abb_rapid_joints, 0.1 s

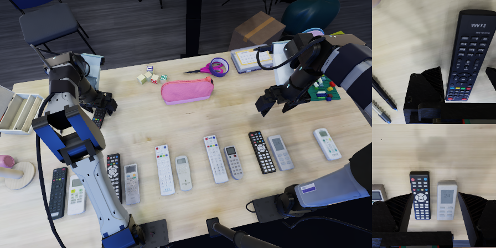R joints -7 98 83 -76 0 -8, 301 -283 128, -1 0 -100, 1 -100 0, 74. L joints 12 151 141 -80 -1 32, 487 361 13, -1 3 -100, -33 -94 -3, 78. Camera 71 74 661, 40 -8 -91, -19 -98 0
T_ROB_R: MoveAbsJ [-7.3,98.2,83.2,-76.0,-0.2,-7.6], vmax, fine, tool0;
T_ROB_R: g_MoveTo 74.2;
T_ROB_L: MoveAbsJ [12.2,151.3,140.7,-80.0,-1.5,32.0], vmax, fine, tool0;
T_ROB_L: g_MoveTo 78.4;

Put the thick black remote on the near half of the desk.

T_ROB_R: g_MoveTo 74.5;
T_ROB_L: MoveAbsJ [12.2,150.5,139.9,-79.3,-1.0,32.0], vmax, fine, tool0;
T_ROB_L: g_MoveTo 78.6;
